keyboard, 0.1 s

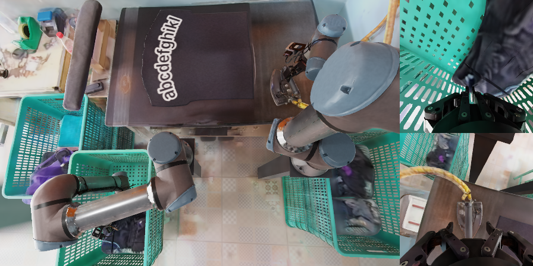R 363 883 485, 0 100 0, -96 0 -27, 87. L -657 1281 -200, -42 85 -32, 61 0 -79, 9. Camera 1036, -8 96 26, 100 8 0

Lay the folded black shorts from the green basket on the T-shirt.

L> x9
